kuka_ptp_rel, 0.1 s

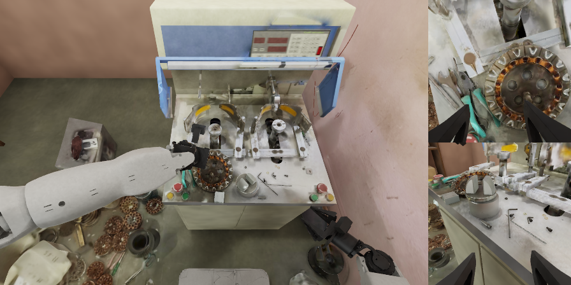R joints 36 -12 -15 101 -9 16 54, 331 -265 92, 70 69 -19, 70 -71 3, 53. L joints 45 50 -79 -109 100 29 -55, 525 120 154, 48 -10 -87, -25 -97 -2, 52. Torso joints -135. Base. Head 0 58. Camera 160 60 831, 53 0 -85, 0 -100 0

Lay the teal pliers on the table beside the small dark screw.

R: GRIP(53.6)
L: PTP_REL {A1 -0.90, A2 0.30, A3 0.46, A4 0.52, A5 1.41, A6 -2.25, A7 -1.74}
L: GRIP(52.5)
